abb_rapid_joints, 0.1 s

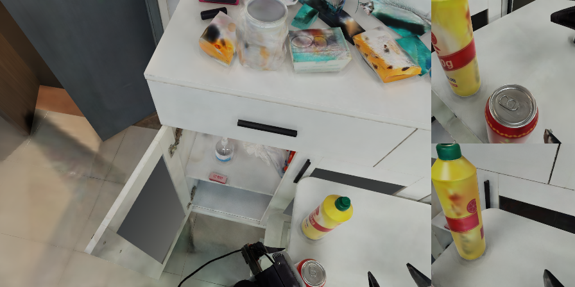R joints -43 45 34 -23 -59 -30, 264 -344 179, 89 33 -32, 34 -94 -2, 84. L joints -67 97 64 10 -12 -2, 240 -154 149, 52 -74 -41, -82 -57 -1, 87. Camera 153 -10 788, 50 9 -86, 17 -99 0
T_ROB_R: MoveAbsJ [-42.9,44.6,34.0,-22.9,-58.9,-29.9], vmax, fine, tool0;
T_ROB_R: g_MoveTo 84.4;
T_ROB_L: MoveAbsJ [-67.0,97.1,64.2,10.3,-11.5,-2.1], vmax, fine, tool0;
T_ROB_L: g_MoveTo 87.1;

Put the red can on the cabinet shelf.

T_ROB_L: MoveAbsJ [-68.2,95.6,62.5,8.3,-12.2,-2.8], vmax, fine, tool0;
T_ROB_L: g_MoveTo 87.4;
